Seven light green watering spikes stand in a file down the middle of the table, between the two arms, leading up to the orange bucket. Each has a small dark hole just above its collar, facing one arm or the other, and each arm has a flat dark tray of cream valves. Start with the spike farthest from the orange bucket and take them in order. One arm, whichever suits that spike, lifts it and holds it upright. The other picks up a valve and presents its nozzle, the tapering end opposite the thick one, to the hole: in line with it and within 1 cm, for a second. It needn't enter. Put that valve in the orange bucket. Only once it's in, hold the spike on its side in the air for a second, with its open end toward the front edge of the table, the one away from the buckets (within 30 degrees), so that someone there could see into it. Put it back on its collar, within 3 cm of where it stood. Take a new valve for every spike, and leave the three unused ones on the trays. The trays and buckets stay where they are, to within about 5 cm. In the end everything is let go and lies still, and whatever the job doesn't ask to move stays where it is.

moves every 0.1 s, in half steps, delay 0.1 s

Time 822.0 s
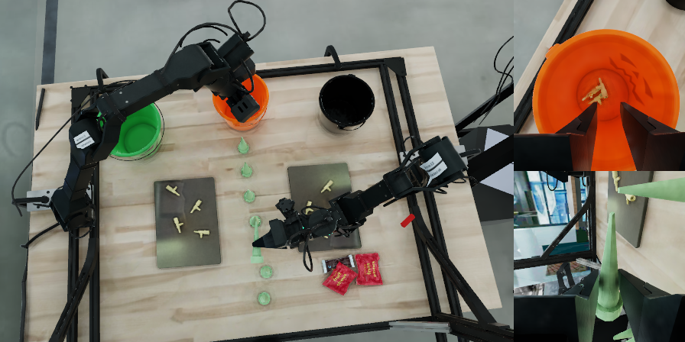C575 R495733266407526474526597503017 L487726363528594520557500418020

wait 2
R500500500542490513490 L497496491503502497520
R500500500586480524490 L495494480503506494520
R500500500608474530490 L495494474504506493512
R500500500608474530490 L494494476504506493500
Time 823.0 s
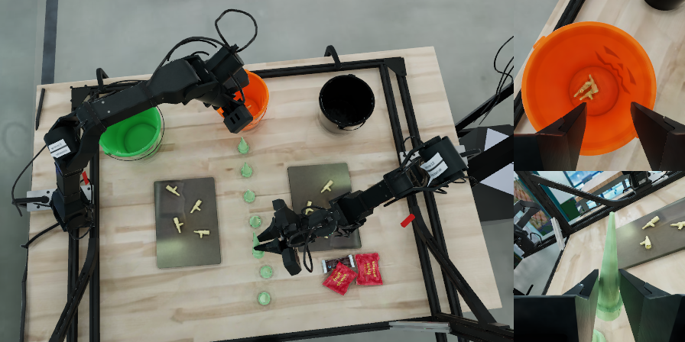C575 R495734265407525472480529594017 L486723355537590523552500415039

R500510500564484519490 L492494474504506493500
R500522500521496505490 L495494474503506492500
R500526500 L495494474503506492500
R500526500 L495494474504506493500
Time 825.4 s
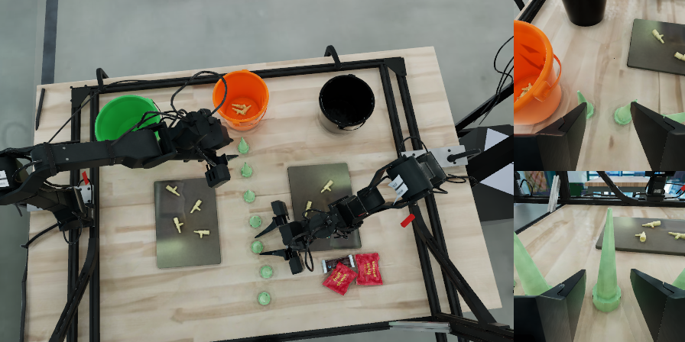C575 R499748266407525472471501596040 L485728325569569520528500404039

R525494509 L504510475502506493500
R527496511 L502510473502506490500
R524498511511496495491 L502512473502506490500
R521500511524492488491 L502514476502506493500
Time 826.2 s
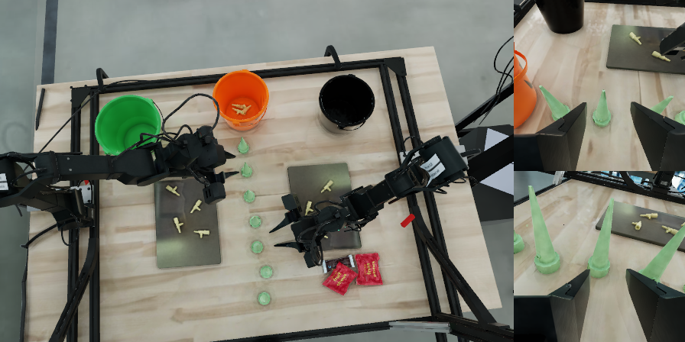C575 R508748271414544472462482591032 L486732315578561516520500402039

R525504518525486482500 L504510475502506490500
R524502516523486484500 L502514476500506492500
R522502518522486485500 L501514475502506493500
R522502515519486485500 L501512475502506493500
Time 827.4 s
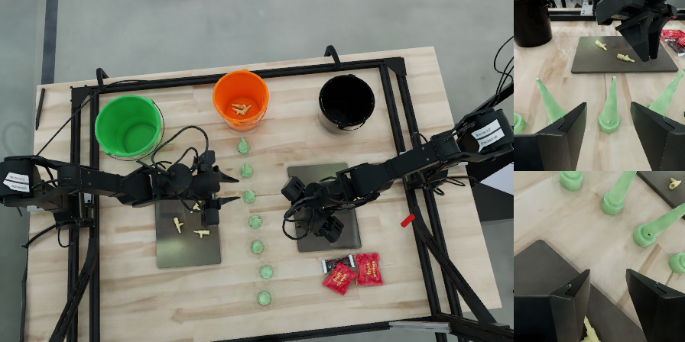C575 R522749283446578470427474563032 L487738300589545507507500400039

R518500522506484486500 L501512475502506493500
R518500522503482486500 L502514473500506492500
R518500522503482486500 L501514475500506492500
R518500522503484486500 L501512475500506492500
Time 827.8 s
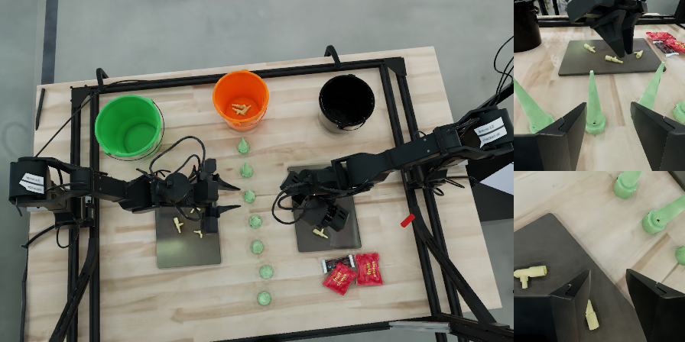C575 R526749288458584466418480553032 L487740295592540503503500400039

R512502513500490492500 L500508486
R510500510499490493500 L502506487502504496500
R511500512497488491500 L500510486502504496500
R511500515497490491500 L499508484500504494500
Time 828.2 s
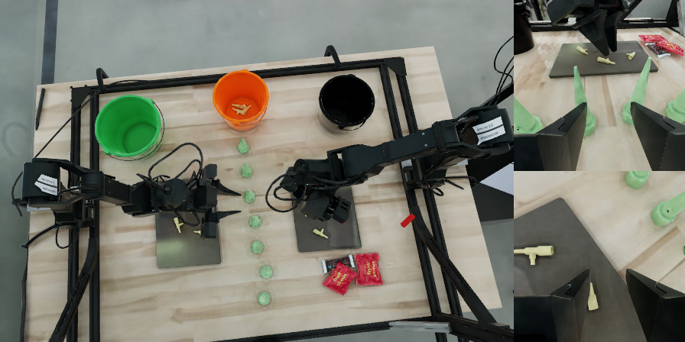C575 R529749291466587463413486547032 L488741291593536500500500400039

R511502515499490493500 L499508484
R509500513497492494500 L500508486499504496500
R508500512497492494500 L500508486
R507500510499492496500 L499506490500502497500
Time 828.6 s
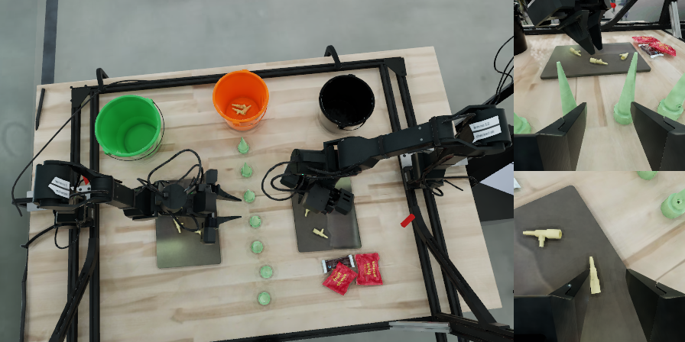C575 R531749294473587460410491542032 L488742289594533498498500400039

R507500510499494496500 L500506489500502497500
R508500509496494496500 L499506490500502497500
R507500507496496496500 L499506490500502497500
R505500506497496497500 L500506492500502497500
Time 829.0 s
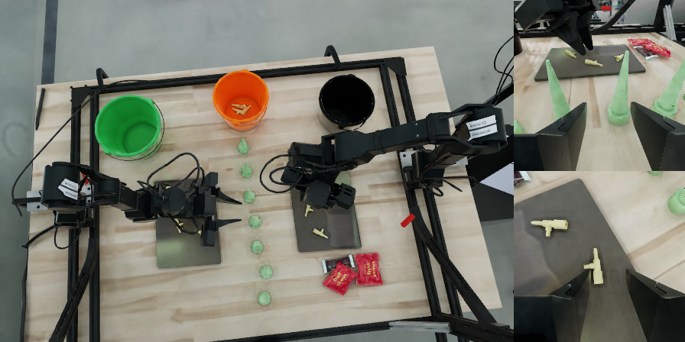C575 R532749295477587457408494538032 L488743287595531497496500400039

R505500506497496497500 L500504492
R504500507497494497500 L499506493501502499500
R504500507497494497500 L499504493500502497500
R504500507 L500504494
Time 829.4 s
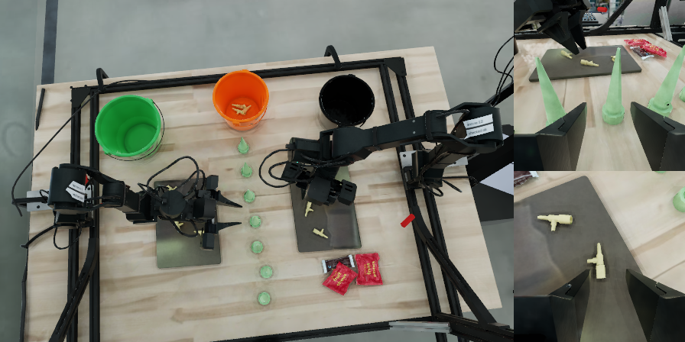C575 R533749297480587454406497535032 L488744285595529496496501400039

R507500507497496497500 L500504492500502497500
R505500506497494497500 L500506492
R505500506497494497500 L500504492500504497500
R507500507497496497500 L500506492
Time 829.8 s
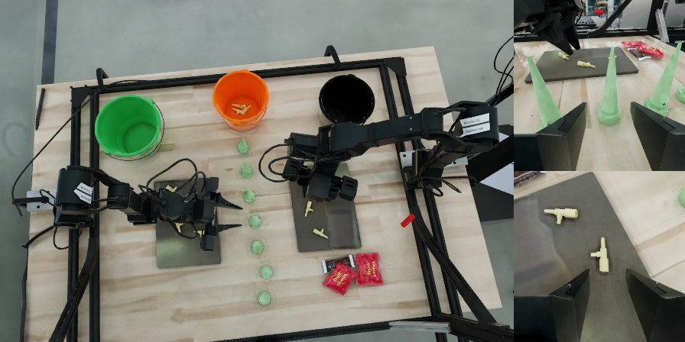C575 R535749298484586452405499532032 L488745284596528494494501400039

R501498504 L500504494
hold
hold
hold
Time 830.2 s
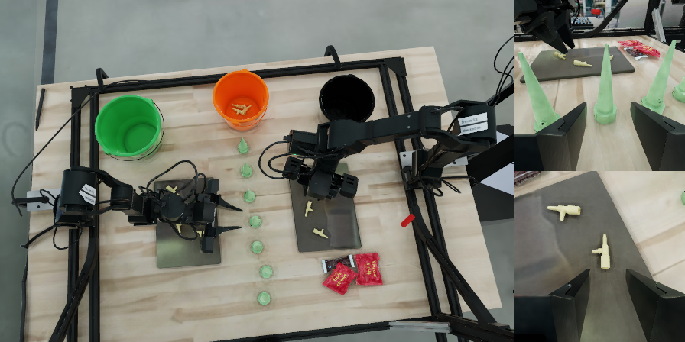C575 R535749299485586452405500531032 L488745283596527493493500400039

hold
R499506499 L508502500
R497512494 L517506501
R499516493 L523506501
R500516492499500499500 L524506499
R500516492 L523506498
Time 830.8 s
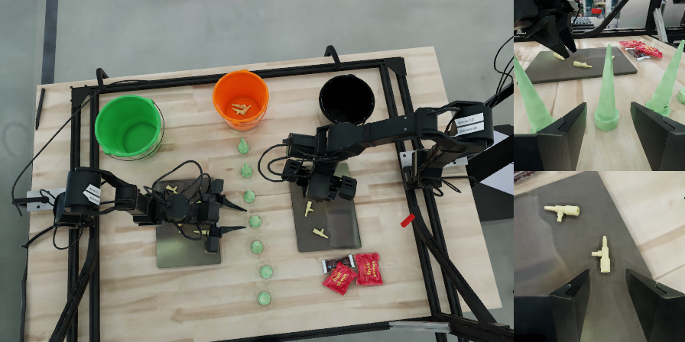C575 R535751297485586451405500530032 L492746283596527493493500400039

R497516491 L523506498
R497516491 L523506498
R497514491 L523506498
R499512493 L518504499
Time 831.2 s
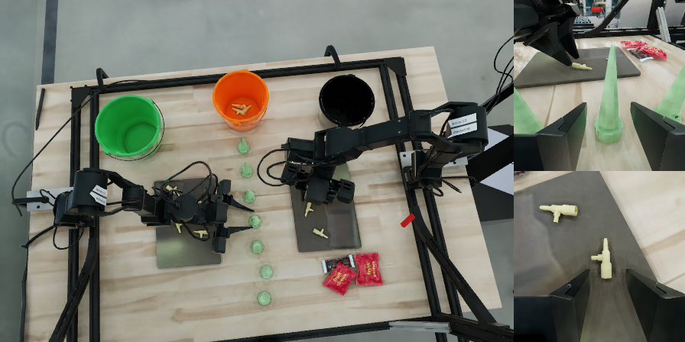C575 R534754296485586451405501531032 L497747283596527493493501400039

R502514493 L513504499
R500510497501500499469 L507504499500500500460
R500506497501500499469 L504502499499500499460
R499502499500500500481 L503500500500500500473
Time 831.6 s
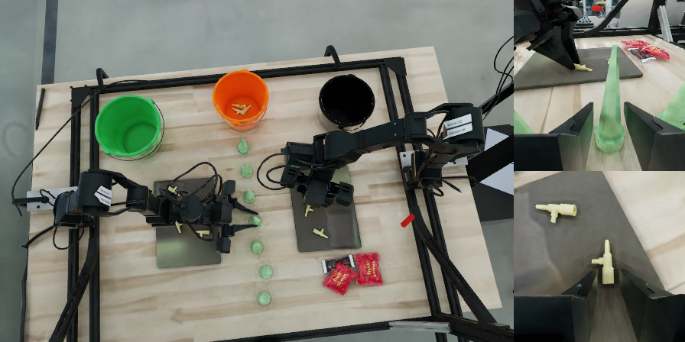C575 R534756295485586451405501530009 L499748283596527493493501400017

R500500500500500500493 L500500500500500500483
R501500501500500500493 L500500500500500500483
R501500501500500500493 L500500500500500500483
R500490500 L500490500
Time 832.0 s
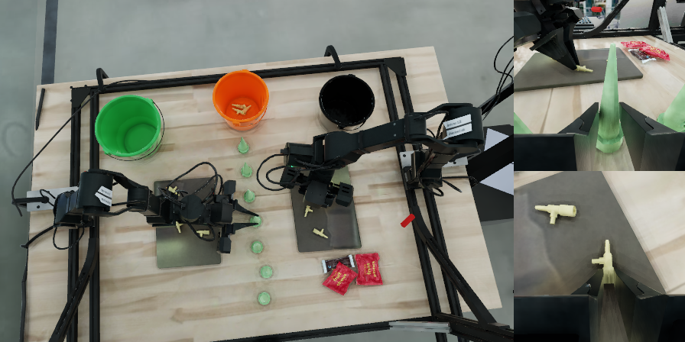C575 R534756295485586451405501531009 L499748283596527493493500400017

R500478497501502499493 L500480500
R490474495506514497493 L500474500
R485476495507526496493 L499476501
R479478495509532497493 L499476501
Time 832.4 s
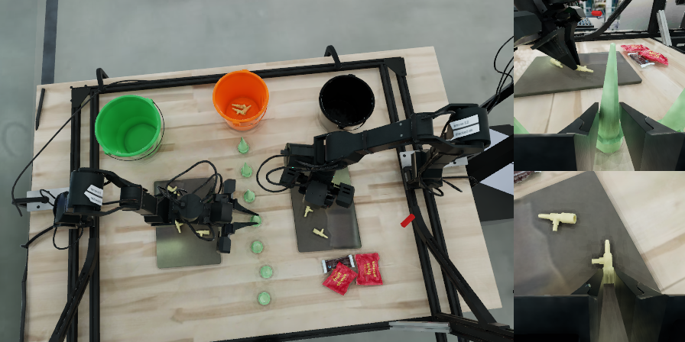C575 R533752294483588456408502539009 L499744283596527493493500400017

R479478495509534497493 L499474499
R479478492507534499493 L500474500
R479478492506536500493 L499474499
R479478492506536503493 L499474499
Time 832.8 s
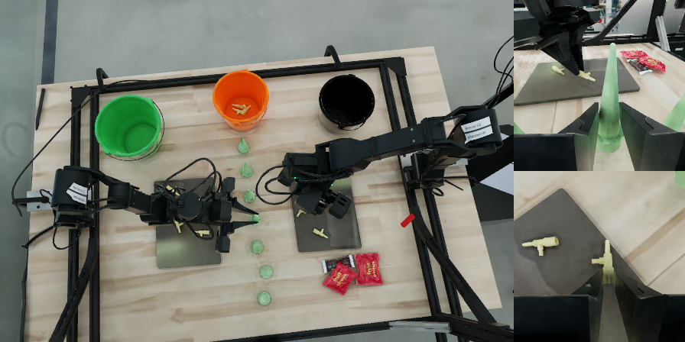C575 R529748292475591466419500559009 L499739283596527493493500400017

R478478494504538504493 L500474500
R479480492501538504493 L500476500
R479478492498538507493 L500472500
R485486495482564495493 L500482500
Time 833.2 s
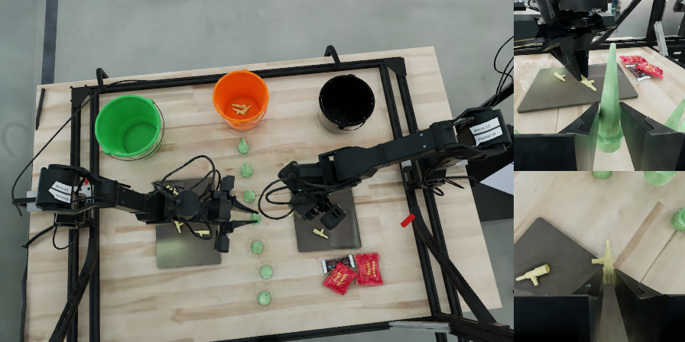C575 R524744291465590476437496578009 L499734282596527493493500400017

R496496498464588482493 L500494500
R499498501472562485493
R500500503490522495493
hold
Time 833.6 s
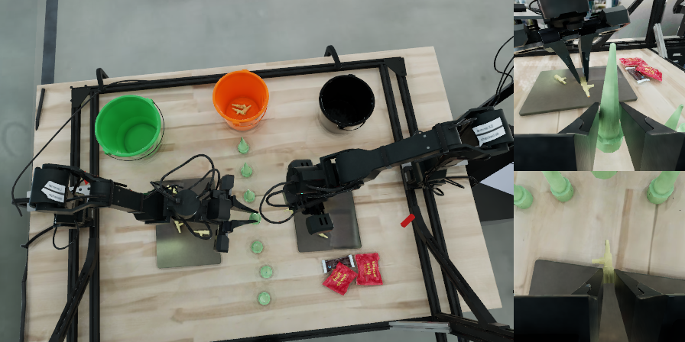C575 R523744290462590478473513596009 L499733282596527493493500400017

hold
hold
hold
R482494495504504507493
R443478480511516523493
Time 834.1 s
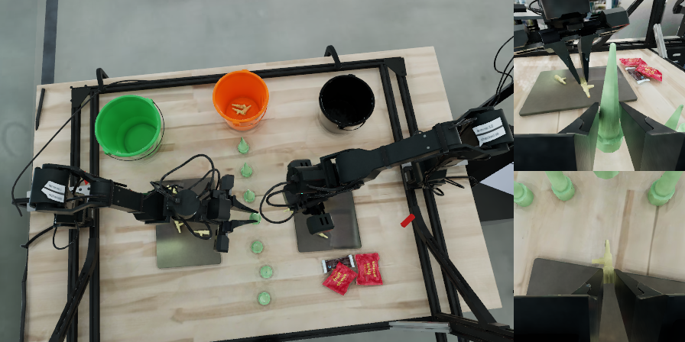C575 R522743290461589478473512596009 L499733282596527493493500400017

R413462466511528539493
R426462468506526536493
R464480485501514518493
R492496497
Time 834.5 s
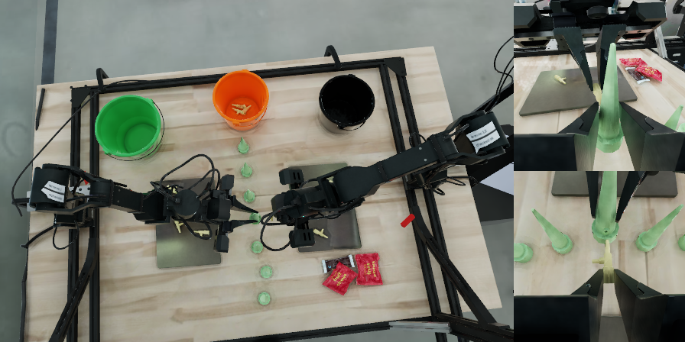C575 R509738284441580490486502599009 L499733282596527493493500400017

hold
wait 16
R506492500
R513486502
R516480502
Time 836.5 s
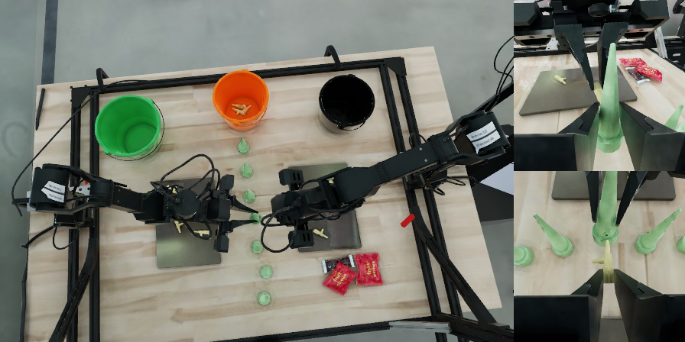C575 R510737285441580490486502599009 L499733282596527493493500400017

R516480502
R516482502
R517482501
R517482501
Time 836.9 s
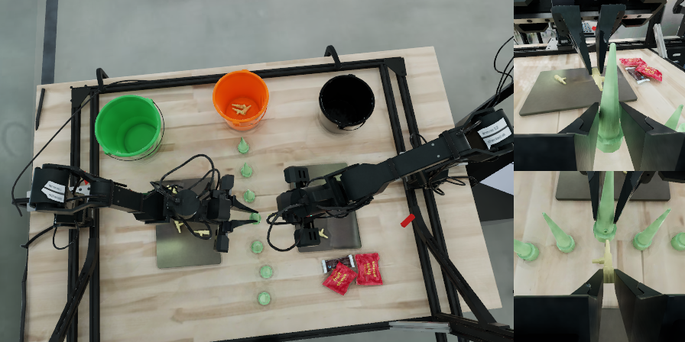C575 R513733285441580490486502599009 L499733282596527493493500400017

R517482503
R510490502
R504496502
hold
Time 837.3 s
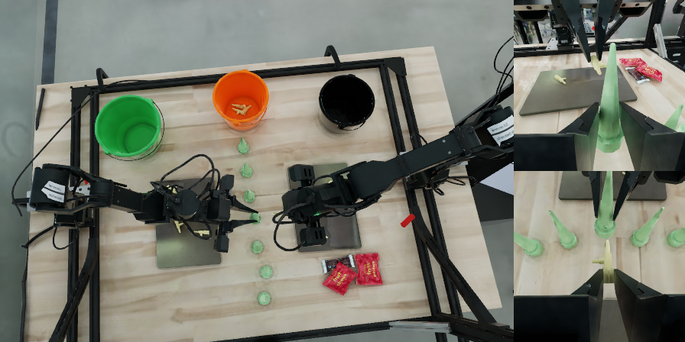C575 R515731285441580490486502599009 L499733282596527493493500400017

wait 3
R496498504
R484494512503504497493
R468488527502508496493
R453482547502512493493
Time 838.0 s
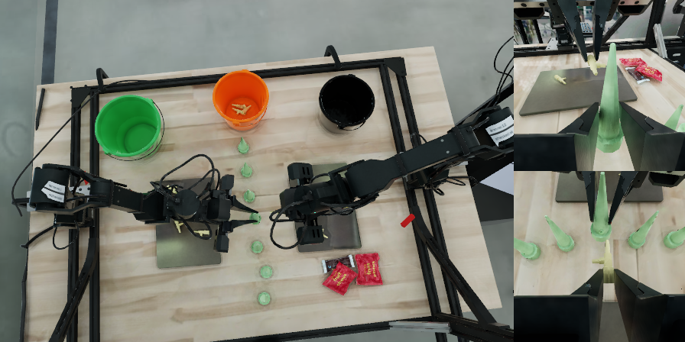C575 R512729288442581493489501599009 L499733282596527493493500400017

R443480565502516493493
R435476580503520492493
R435478594502522490493
R433478610500522489493
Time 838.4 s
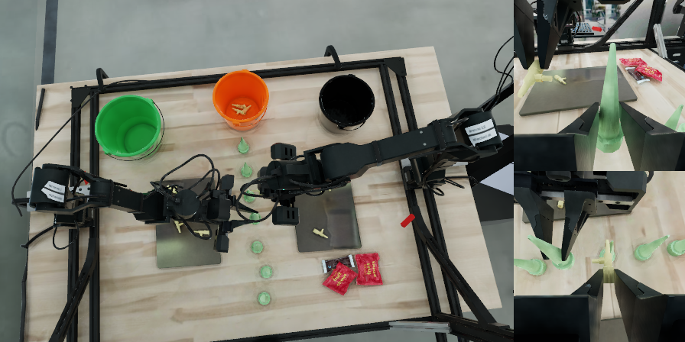C575 R499725303446584502503500600009 L499733282596527493493500400017

R439482623499524487493
R450486631499524487493
R462490637499524487493
R474494636498524489493
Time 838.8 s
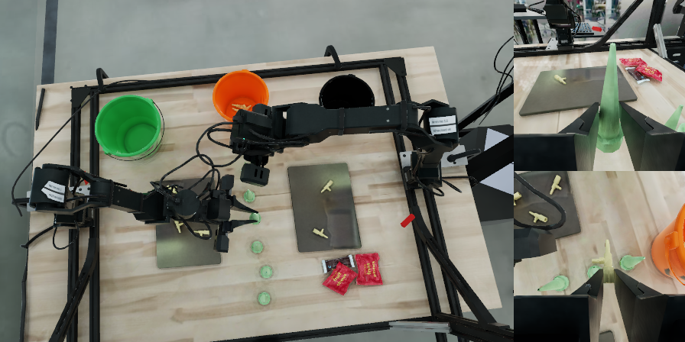C575 R489723329455589509519500598009 L499733282596527493493500400017

R486496631496522490493
R495498623495520491493
R502500608496518493493
R507502589497516494493
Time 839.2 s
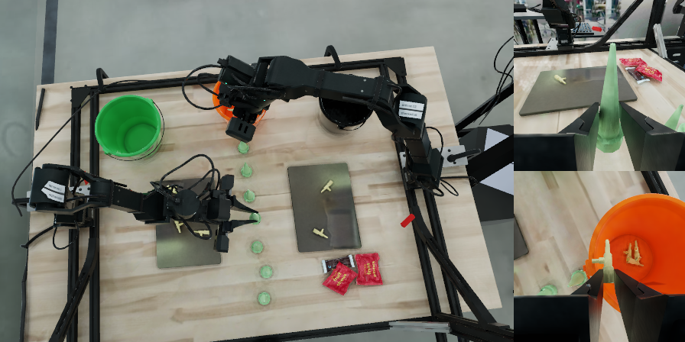C575 R487723354463592513534501594009 L499733282596527493493500400017

R508504564499510496493
R506502538
R502500514
hold
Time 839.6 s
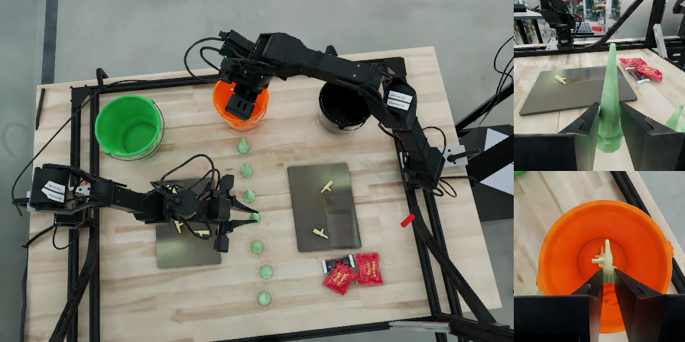C575 R488724363465593514538501592009 L499733282596527493493500400017

hold
hold
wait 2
R499512501499502496493
R497524500497502494493
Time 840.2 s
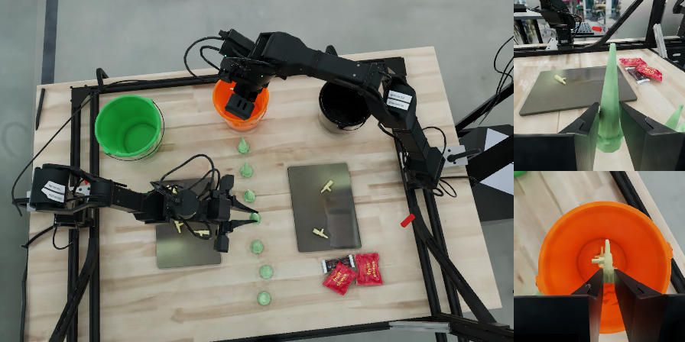C575 R488724363465593513538501592009 L499733282596527493493500400017

R497528500496500493493
R496528501496500493493
R496528501497500494493
R496528501497500494493
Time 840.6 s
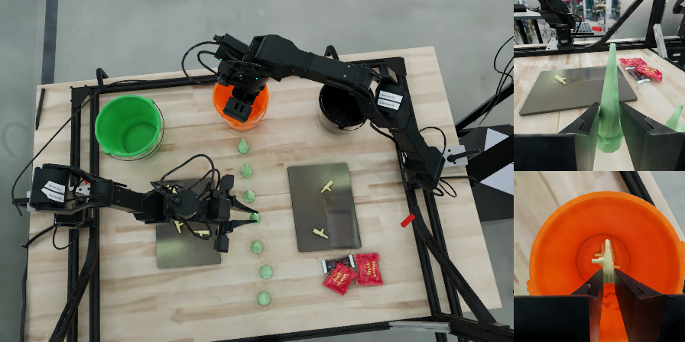C575 R487730363470595511538501592009 L499733282596527493493500400017

R497530500497500494493
R496528501497500494493
R496528501496498493493
R496526501496498493493
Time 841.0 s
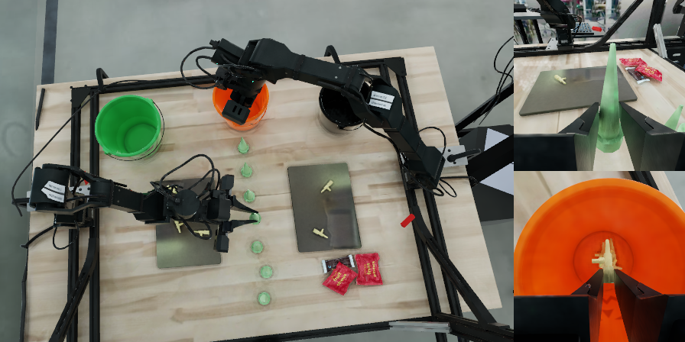C575 R487735364474596509538501592009 L499733282596527493493500400017

R497528500499500493493
R497528500499500493493
R496528498497500494493
R494526500497500494493
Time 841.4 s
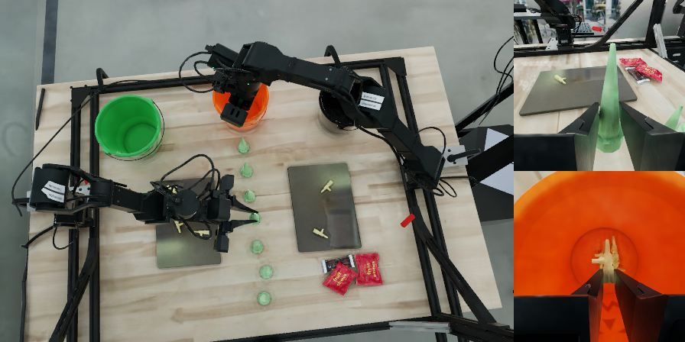C575 R486741363479597508538501593009 L499733282596527493493500400017

R496528501496500493493
R496526501497500494493
R499516501499500496514
R500508500499500499514
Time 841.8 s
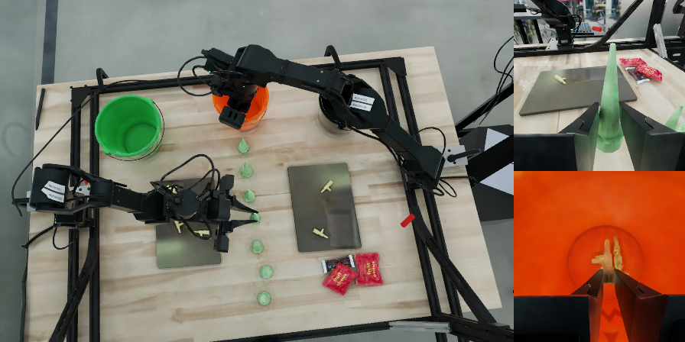C575 R486746364482598506538501593010 L499733282596527493493500400017

R500500500500500500511
hold
R501490499501500501500
R504478499503500506500
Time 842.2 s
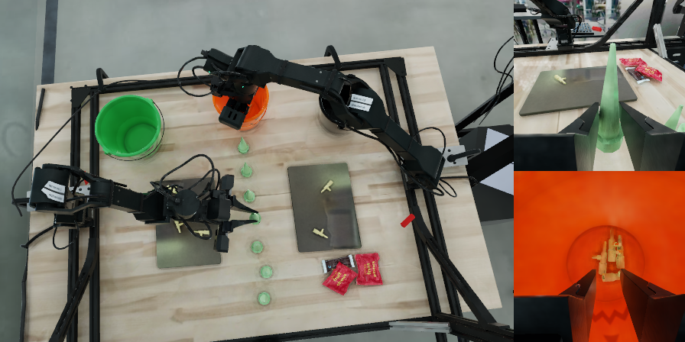C575 R486746364482598506538501593021 L499733282596527493493500400017

R504472499504500507500 L500498500455488501490
R503468500504500507500 L500502500409478506490
R504472499503500506500 L501500501389474508490
R504474499501500507500 L500500500399476507490
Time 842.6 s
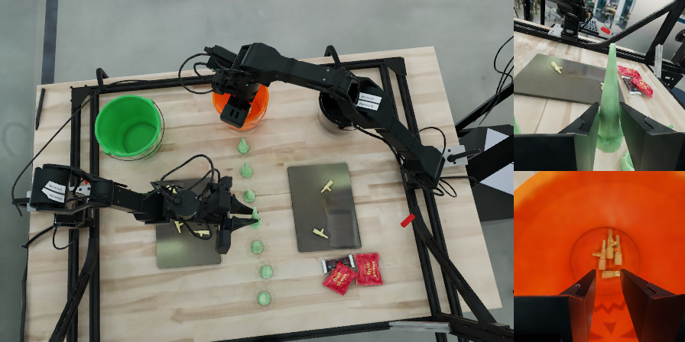C575 R486740363478597508538501593021 L499733283596527493507454411017

R503482497 L500500500433484505490
R503484497503500503500 L500500500438486504490
R503480497503500506500 L500500500435484504490
R503480497503500506500 L500500500428482505490
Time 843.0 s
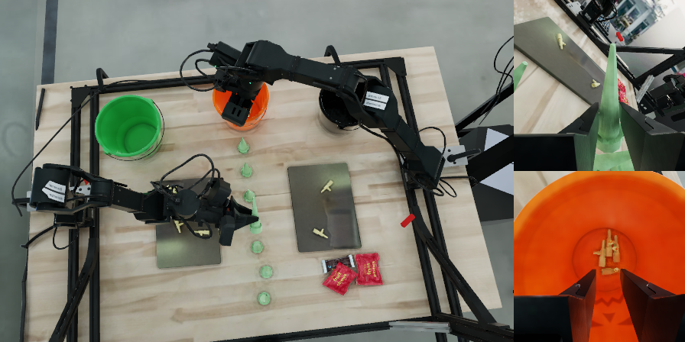C575 R487736363474596509538501593021 L499733283596526493518418446017

R501488499 L500502500457490504490
R501490499 L499502501462492503490
R501488499501500501500 L500500500455490501490
R501486499501500504500 L500500500446486504490
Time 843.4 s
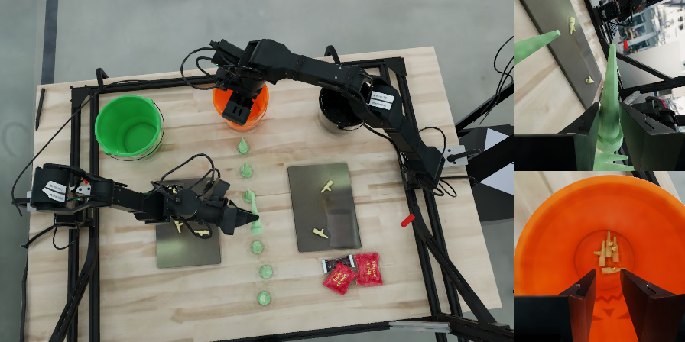C575 R487734363473596510538501593021 L499733284596526493524406477017

R503488500 L500502500452488504490
R501490499501500501500 L500500500466492502490
R500490500503500503500 L500498500484496501490
R501490499
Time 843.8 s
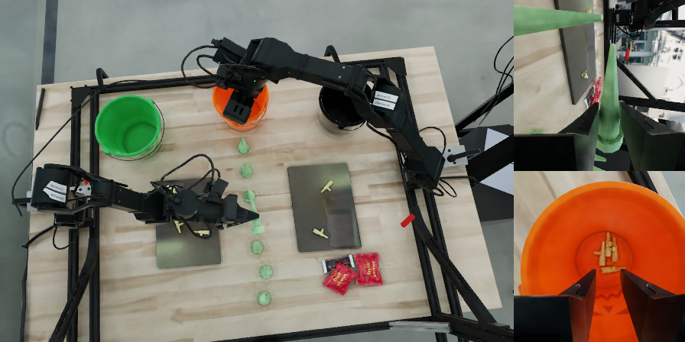C575 R487732363471595511538501593021 L499733284596526493526404501017

R501494499
R500492500
R501492499500500503500
R501494499
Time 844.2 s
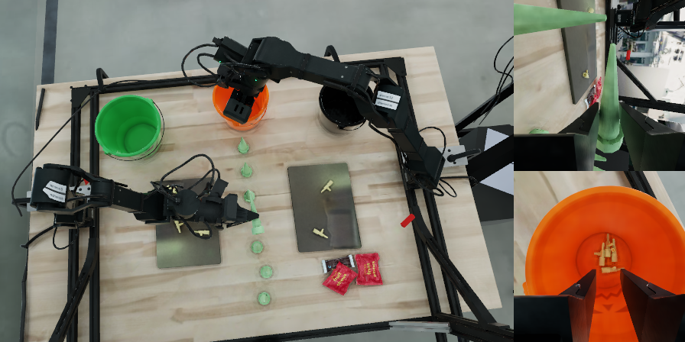C575 R487730363470595511538501593021 L499734284596527493527404501017

R501494499
R500490500503500503500
R500492500
R501492499
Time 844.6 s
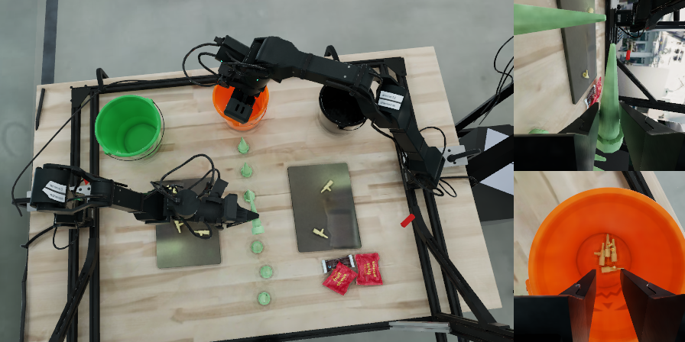C575 R487729363468594512538501593021 L499734284596527493527404501017

R501492499
R501494499
R501492499501500504500
R501490499
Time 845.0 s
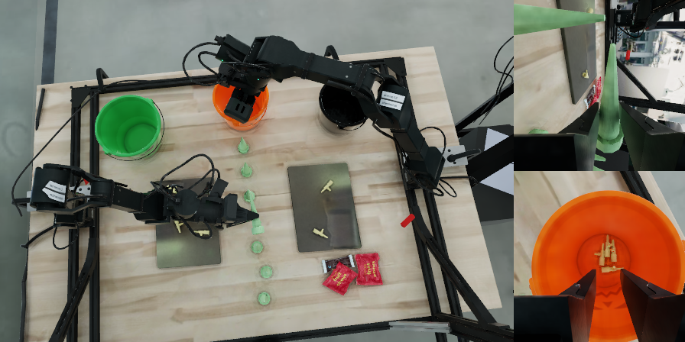C575 R488728363468594512538501593021 L499733284596527493527404501017

R501492499
hold
hold
hold
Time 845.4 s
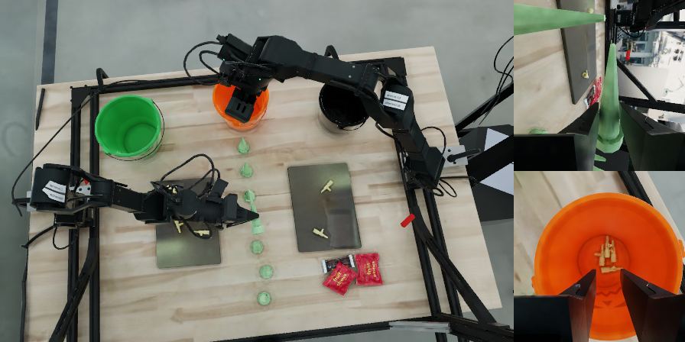C575 R488727362467594512538501593021 L499733284596527493527404501017

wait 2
R502498493500500500519 L500500500544512497490
R507494488500500500519 L501500501589522493490
R509494483500498500512 L500500500612528491490
R509492483 L500500500612526494490
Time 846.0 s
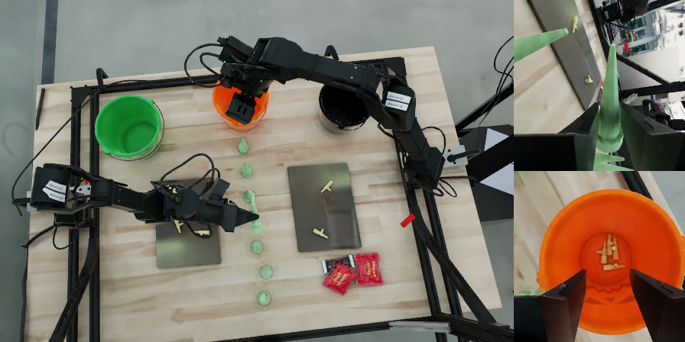C575 R489726360467594512537501593039 L499733284596526493520414453017

R509494483 L499502499612526494490
R510494482 L500500500612526494490
R510494485 L500500500612526494490
R510496485 L499500499611528492490
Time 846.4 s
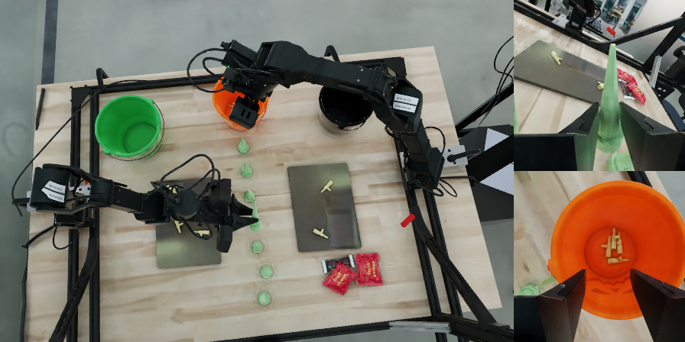C575 R491725357467594512537501593040 L499733283596527494502472404017

R509494483 L500512500567516495490
R509494483 L500522500523506498490
R509494483 L500528500
R510496485 L500528500
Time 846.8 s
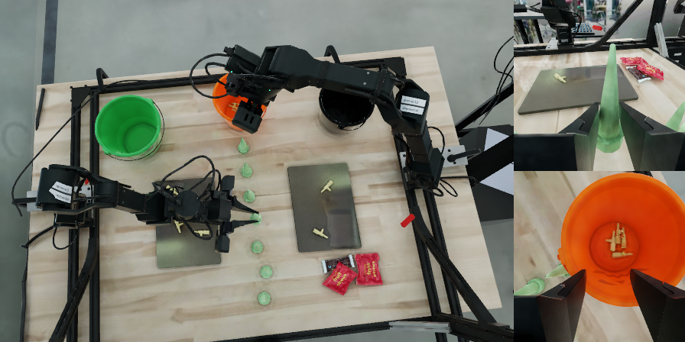C575 R493723354467594512537501593040 L499736283596527494493501400017

R510494485 L499528499
R509494483 L497528500
R509496480500500503500 L499528501
R508498482 L500528500
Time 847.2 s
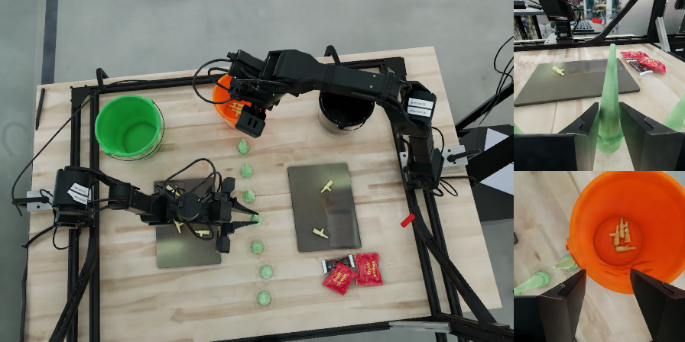C575 R495722350466593512537501593040 L499741283596527494493501400017

R508502482500498506500 L499528499
R506502480500496506500 L499526499
R505506482501496507500 L500522497
R502506482501494507500 L500516500
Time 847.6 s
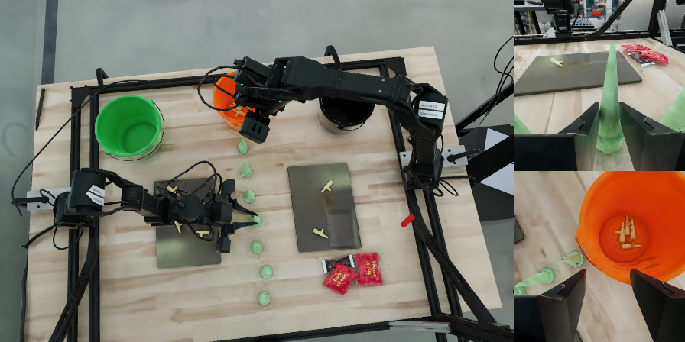C575 R496722347463592512535502593040 L499746283596527494493501400017

R502508482501494510500 L500510500
R502510482501494510500 L500508500
R502512482501494510500 L500504500
R501510483501494510500
